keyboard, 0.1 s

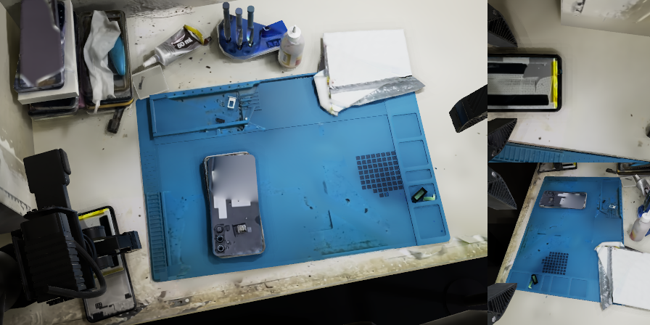R 280 646 244, -48 87 -12, 84 50 21, 89. L -213 850 118, -5 99 15, 96 0 29, 87. Camera 852, 0 96 29, 100 0 0

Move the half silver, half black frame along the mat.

-
